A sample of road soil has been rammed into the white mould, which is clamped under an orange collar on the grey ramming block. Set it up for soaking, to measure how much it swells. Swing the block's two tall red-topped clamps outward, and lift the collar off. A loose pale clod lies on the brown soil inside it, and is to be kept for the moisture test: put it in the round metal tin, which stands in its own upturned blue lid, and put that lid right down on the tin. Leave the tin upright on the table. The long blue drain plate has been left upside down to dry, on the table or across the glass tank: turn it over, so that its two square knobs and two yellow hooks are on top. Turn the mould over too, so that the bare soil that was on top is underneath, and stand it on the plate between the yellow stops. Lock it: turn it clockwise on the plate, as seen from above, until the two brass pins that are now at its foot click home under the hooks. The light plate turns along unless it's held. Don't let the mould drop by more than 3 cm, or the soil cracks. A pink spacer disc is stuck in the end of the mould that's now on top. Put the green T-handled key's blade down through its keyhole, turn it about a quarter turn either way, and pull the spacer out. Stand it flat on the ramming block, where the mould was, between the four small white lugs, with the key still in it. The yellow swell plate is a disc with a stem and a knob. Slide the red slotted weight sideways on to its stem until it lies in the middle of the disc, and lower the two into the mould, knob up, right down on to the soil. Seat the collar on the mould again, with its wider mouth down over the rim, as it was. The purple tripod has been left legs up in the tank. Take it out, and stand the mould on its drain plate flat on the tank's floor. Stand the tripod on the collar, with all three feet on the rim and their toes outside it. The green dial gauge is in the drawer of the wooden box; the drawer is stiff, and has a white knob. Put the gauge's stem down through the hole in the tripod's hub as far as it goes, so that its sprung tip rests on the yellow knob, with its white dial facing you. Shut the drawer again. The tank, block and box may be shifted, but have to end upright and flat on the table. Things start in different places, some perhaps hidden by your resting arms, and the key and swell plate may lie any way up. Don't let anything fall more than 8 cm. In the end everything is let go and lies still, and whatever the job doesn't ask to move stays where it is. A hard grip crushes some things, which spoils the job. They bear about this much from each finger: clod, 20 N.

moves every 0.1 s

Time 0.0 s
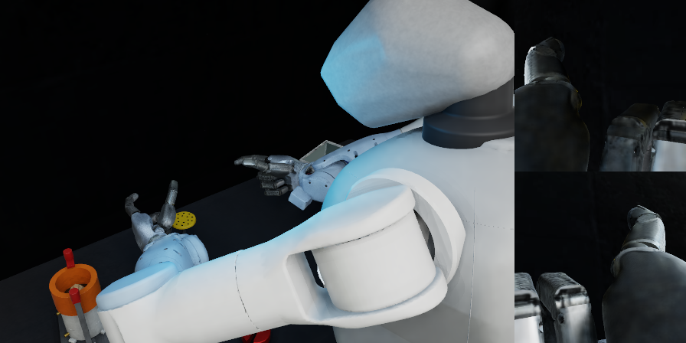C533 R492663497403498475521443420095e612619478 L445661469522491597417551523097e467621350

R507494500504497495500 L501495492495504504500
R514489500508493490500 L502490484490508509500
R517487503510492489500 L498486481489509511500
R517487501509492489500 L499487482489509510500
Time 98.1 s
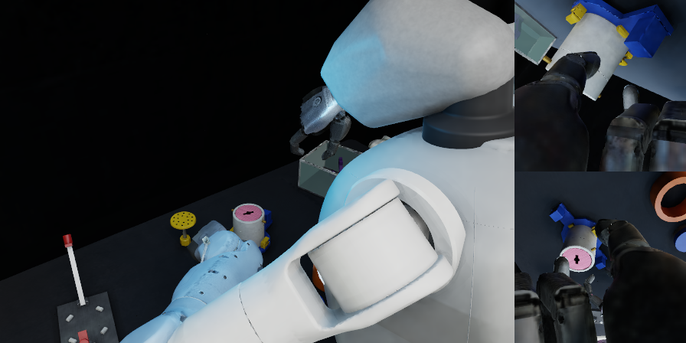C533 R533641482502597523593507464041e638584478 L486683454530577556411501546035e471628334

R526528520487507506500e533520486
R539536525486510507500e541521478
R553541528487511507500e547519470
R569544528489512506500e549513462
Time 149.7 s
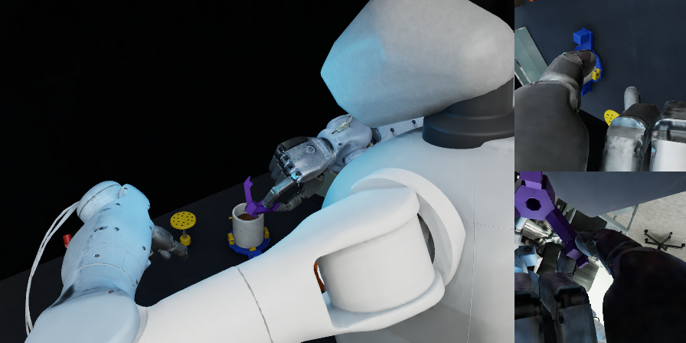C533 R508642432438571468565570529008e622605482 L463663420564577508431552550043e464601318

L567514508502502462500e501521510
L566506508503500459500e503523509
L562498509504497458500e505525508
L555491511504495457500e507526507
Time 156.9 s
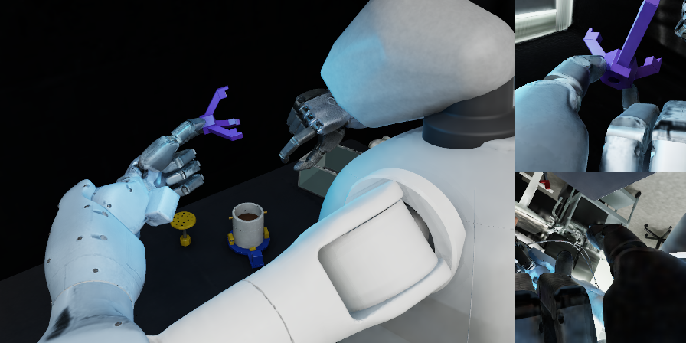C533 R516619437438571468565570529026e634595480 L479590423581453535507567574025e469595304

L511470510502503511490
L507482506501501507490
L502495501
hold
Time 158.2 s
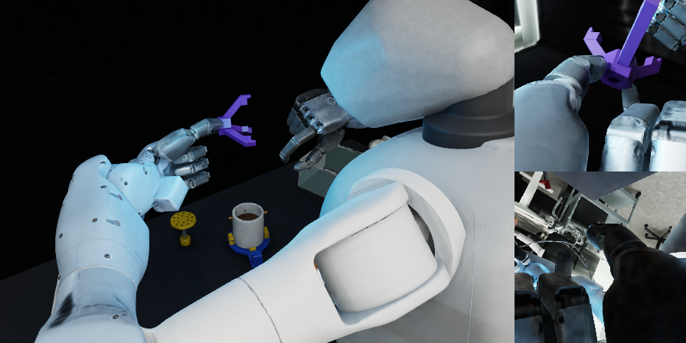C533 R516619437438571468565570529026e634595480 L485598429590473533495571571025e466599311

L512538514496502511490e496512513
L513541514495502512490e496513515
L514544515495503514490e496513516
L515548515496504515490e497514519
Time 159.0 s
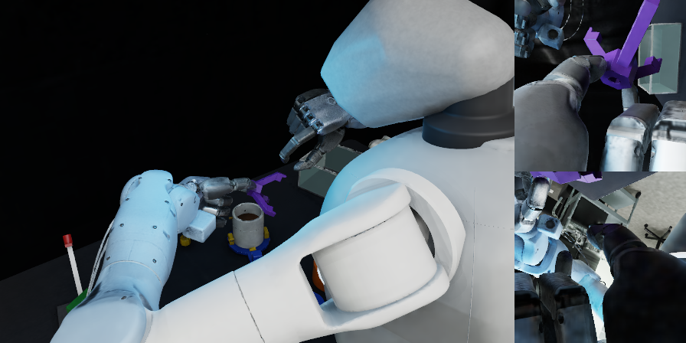C533 R516619437438571468565570529026e634595480 L497639441595522523468570564025e464610326

L518547514499506520490e500513523
L518545514501507520490e501513524
L518543513502508520490e502512525
L518540513502509520490e503511525
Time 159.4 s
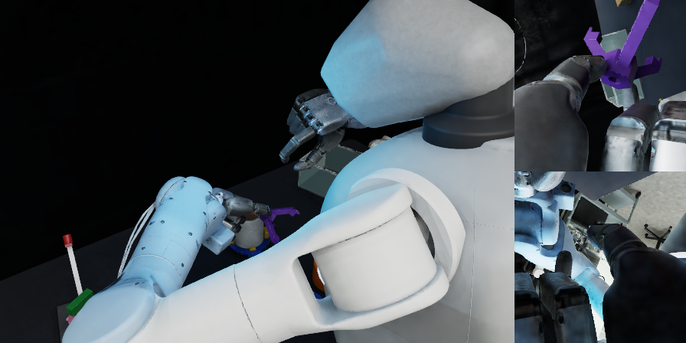C533 R516619437438571468565570529026e634595480 L505658447585550514455557569025e464616336

L518537514503509521490e504511525
L517533514504509521490e505510525
L517529513505510519490e505509524
L516526514506510518490e506508523
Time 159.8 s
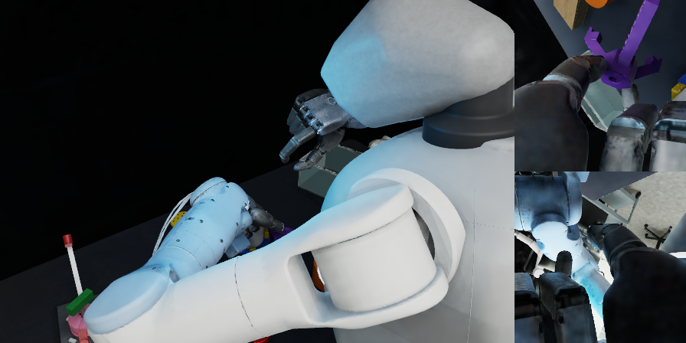C533 R516619437438571468565570529026e634595480 L511673452568573506451538578025e466620346

L516522514507510518490e506507522
L516518513507510517490e506506521
L515515513507509515490e506505519
L515512512507509514490e506505518
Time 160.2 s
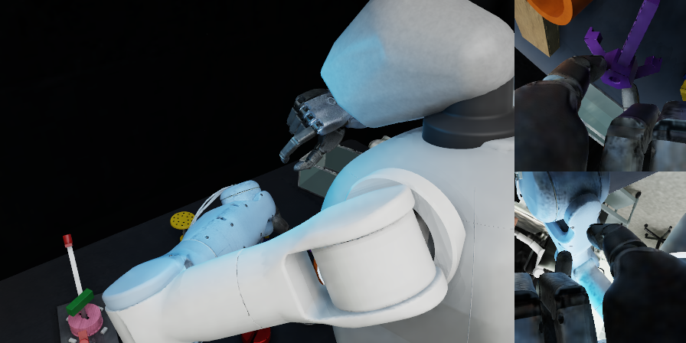C533 R516619437438571468565570529026e634595480 L518680457548587506456518588025e469622354

L514509511507509513490e506504516
L512507510506507511490e505503514
L511506509505506509490e505502512
L509504507504505507490e504502509
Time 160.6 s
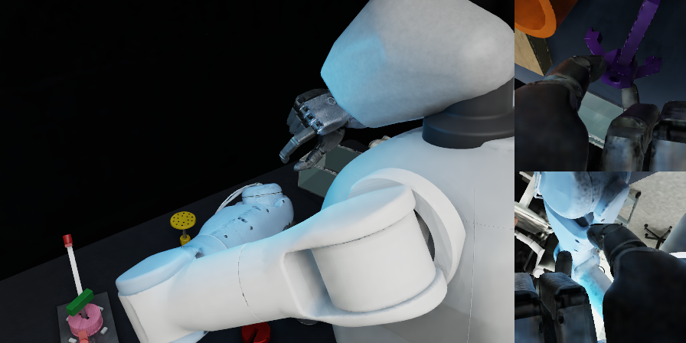C533 R516619437438571468565570529026e634595480 L522683461535593509464504593025e471623359

L506502505503504505490e503501506
L503501503502502503490e501501503
L502500502e501500501
hold
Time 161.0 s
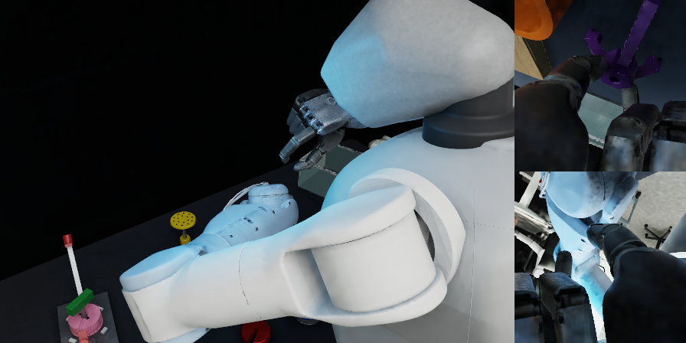C533 R516619437438571468565570529026e634595480 L524684462532594511466501594025e471624361

hold
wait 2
L499505500500500499490
L499510499
L500507499
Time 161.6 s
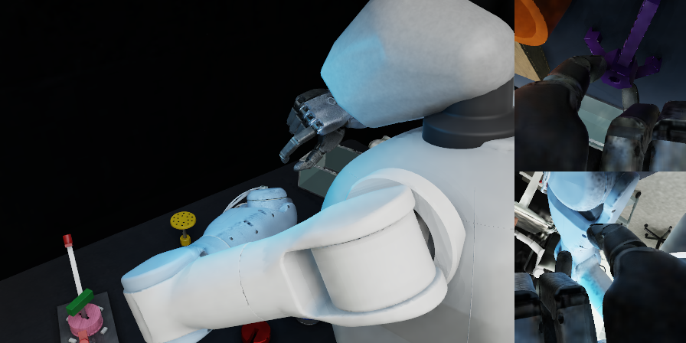C533 R516619437438571468565570529026e634595480 L523686462532594511466501594025e472624361

L501502500500500499524
L501500500500500499524
L500500500500500500515
hold
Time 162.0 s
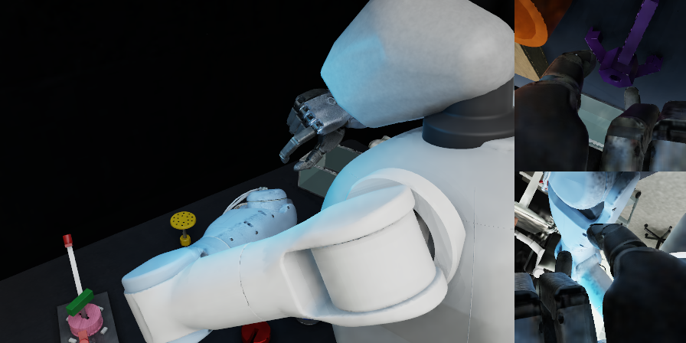C533 R516619437438571468565570529026e634595480 L524686462533594511466501594042e472624361

hold
hold
hold
R494488513502503496540 L499479497
R487475526503507493540 L497458493
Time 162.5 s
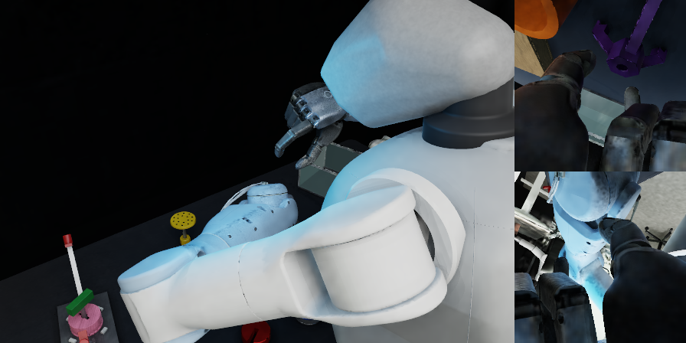C533 R514615441440574471569567527055e633594481 L524680461533594511466501594042e471623360

R491482517502505497540 L496472496
R497495504501501500531 L498494499
R500500500500500500519
R500500500500500500506
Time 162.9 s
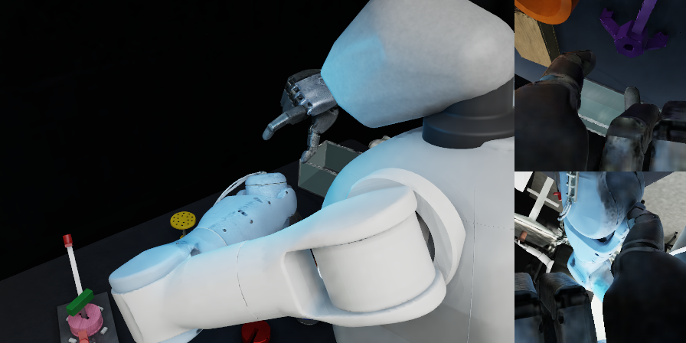C533 R513612443440576474571565527092e632592481 L523676461533594511466501594042e469621358

hold
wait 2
L493484487499498501500
L486469473499496502500
L480465468500496503500
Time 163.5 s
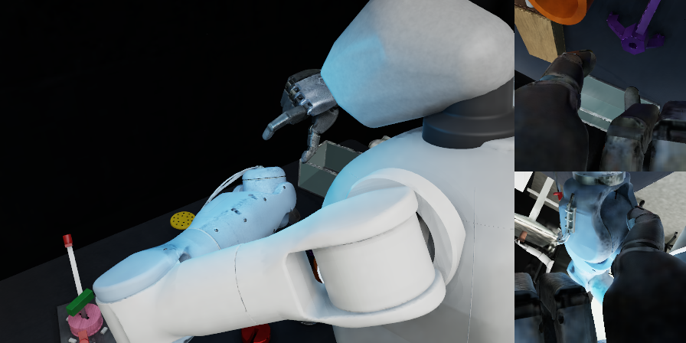C533 R513612443440576474571565527093e632592481 L520668453531595511463501593042e466617351

L479466466499496503500
L479466465499496504500
L480467465499496504500
L480467465499496503500
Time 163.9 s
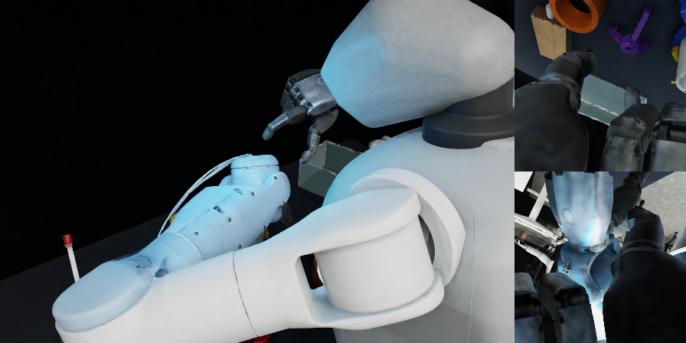C533 R513612443440576474571565527093e632592481 L512653438526596511458501591042e462608336

L480466465499496503500
L487481480499498502500
L495495495
hold
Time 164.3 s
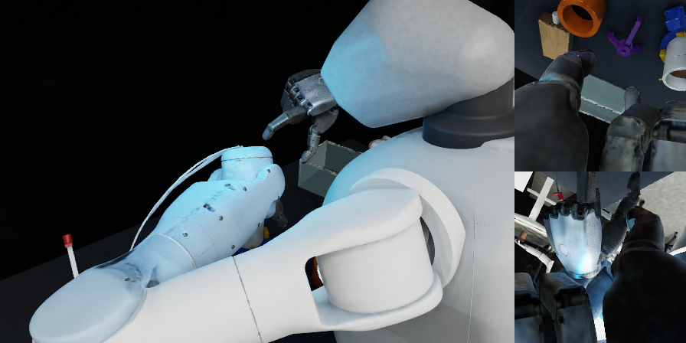C533 R513612443440576474571565527093e632592481 L508647431524597510456501590042e461603327

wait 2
R497503502499501499500e498501501
R490511507498505495500e492502502
R481522514498511490500e484503504
R475532520498516487500e477505506
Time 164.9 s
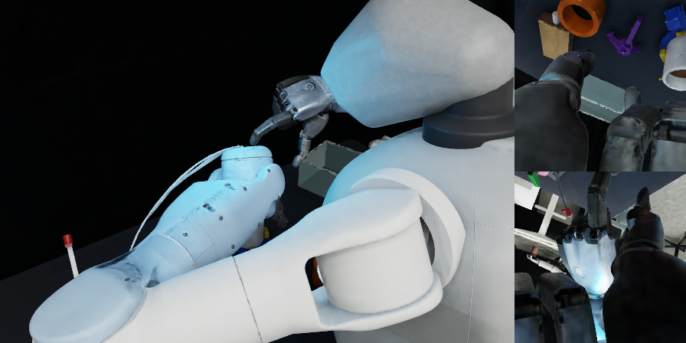C533 R507619448445581479580558516093e627593482 L508647431524597510456501590042e461603327

R472543524498519484500e471507506
R472552527500521481500e466509505
R476558528503522478500e462510503
R482561528506522477500e460511501
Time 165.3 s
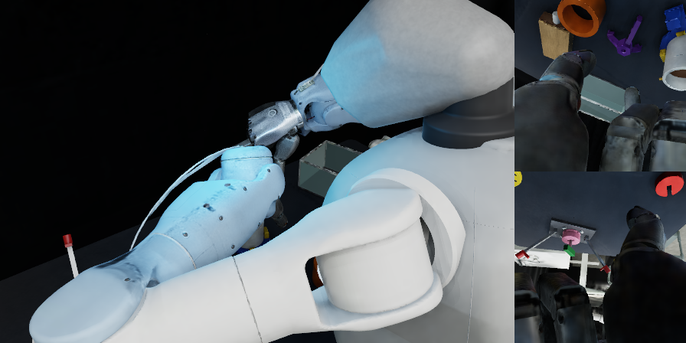C533 R496642461468595496594532488093e613597484 L508646431524597510456501590043e461603327

R488560527510521478500e460512498
R495556525512519479500e462512496
R500548522513516480500e465511494
R504538518513513483500e469511493
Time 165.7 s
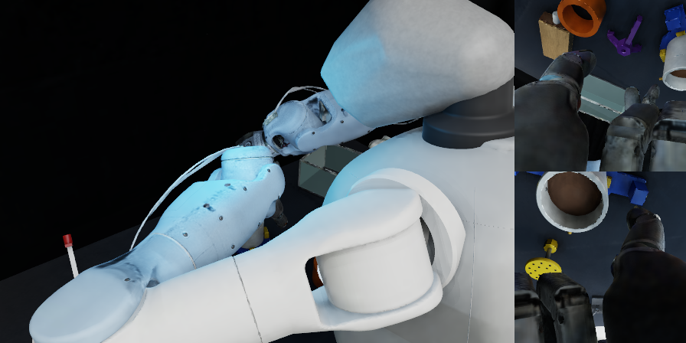C533 R494662471496599517594509467093e598601483 L508646431524597510456501590043e461603327

R505528514513510486500e475509493
R504518510510507489500e481507494
R502510505506503494500e489504496
R501504502e497501499
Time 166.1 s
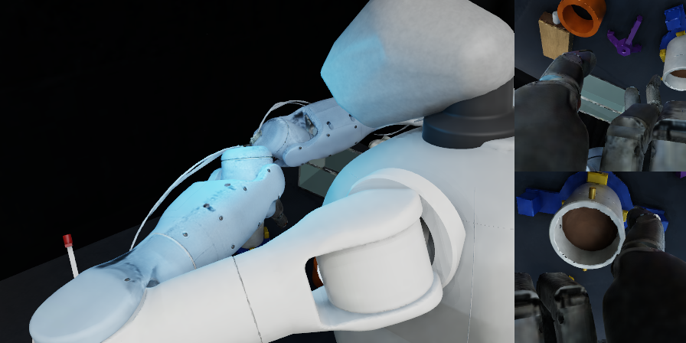C533 R495671475514594531591500458093e590604480 L508646431524597510456501590043e461603327

hold
hold
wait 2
R500506500
R500512500
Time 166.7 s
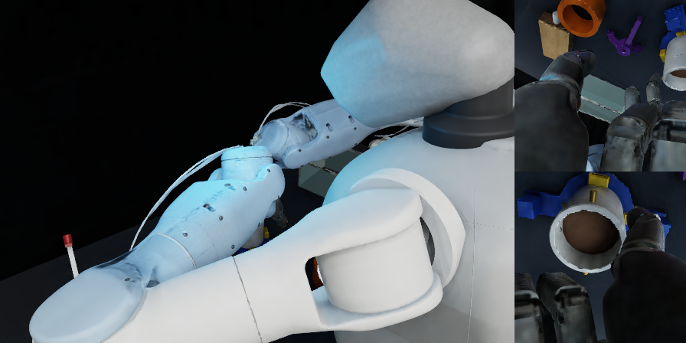C533 R496673475514594531591500458093e590605480 L508646431524597510456501590043e461603327

R501514499
R501514500
R500514500
R500513499499501500500
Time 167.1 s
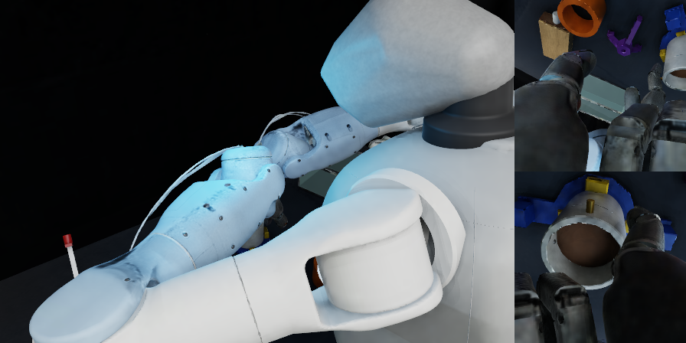C533 R496678476514594531591500458093e590607479 L508646431524597510456501590043e461603327

R500507499499501500463
R500502499500500500463
R499500499500500500487
R499500500500500500487
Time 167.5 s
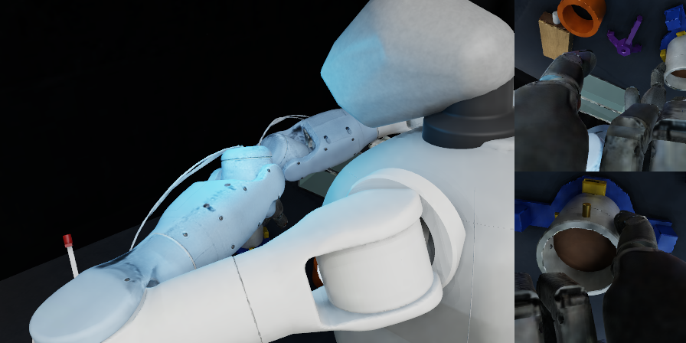C533 R496680475515594531590500457074e589608479 L508646431524597510456501590043e461603327

R500500500500500500487
R500482499500499500490
R500464500500498500490
R498455502500493501490
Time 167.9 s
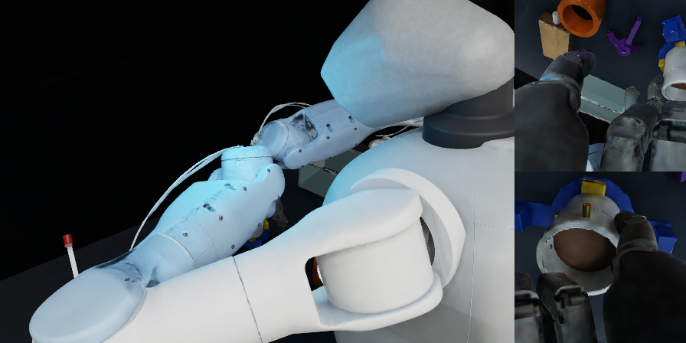C533 R496670475514594531592499460074e591603480 L508646431524597510456501590043e461603327

R500456501500489501490
R500456502500488501490
R500457501500488500490
R499475501501493500490
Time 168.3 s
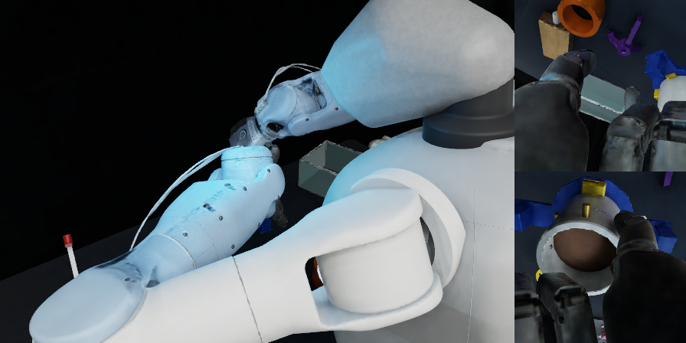C533 R496654475509594532597499475074e594593483 L508646431524597510456501590043e461603327

R499493501
hold
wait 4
R501499504e502498501
R506500515e507493502
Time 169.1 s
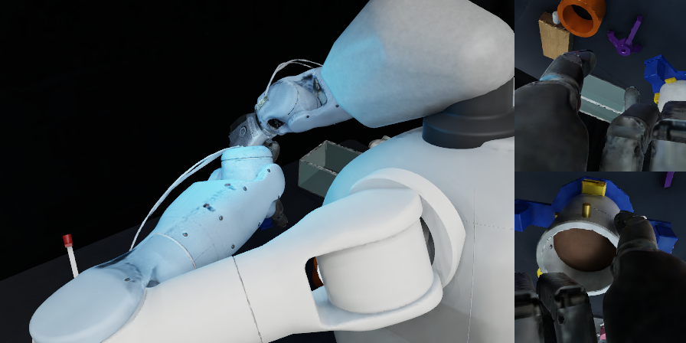C533 R496653477508594533597500477074e596590483 L508646431524597510456501590043e461603327

R513501530502500501490e515486503
R520501543504499501490e521481503
R529499553504498500490e527477502
R538497559503498500490e533475500
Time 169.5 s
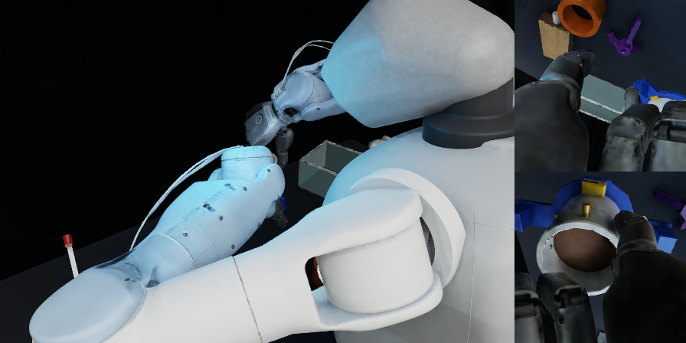C533 R506653495506593537598502480074e605582484 L508646431524597510456501590043e461603327

R548494563503498500490e538475498
R557493562502497500490e541477495
R564494556501497500490e542481492
R568495548500496499490e542486490
